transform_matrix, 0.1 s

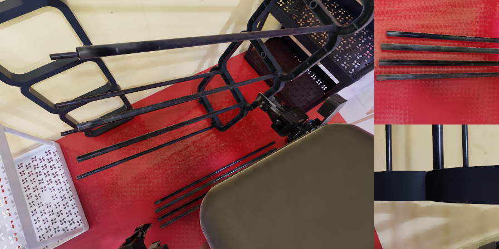R 281 -247 253, 97 12 -23, 0 -89 -45, 23. L 87 223 126, 19 -40 -90, -98 0 -21, 49. Camera 156 67 848, 25 -13 -96, -46 -89 0
right matrix: 0.260 -0.003 0.966 0.281 -0.439 -0.891 0.115 -0.247 0.860 -0.454 -0.233 0.253; gripper: 0.023
left matrix: -0.086 -0.979 0.187 0.087 -0.915 0.004 -0.403 0.223 0.393 -0.206 -0.896 0.126; gripper: 0.049

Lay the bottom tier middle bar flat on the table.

right matrix: 0.267 -0.007 0.964 0.278 -0.540 -0.830 0.143 -0.213 0.799 -0.558 -0.225 0.238; gripper: 0.000
left matrix: -0.084 -0.978 0.188 0.086 -0.915 0.001 -0.404 0.223 0.395 -0.206 -0.895 0.126; gripper: 0.050
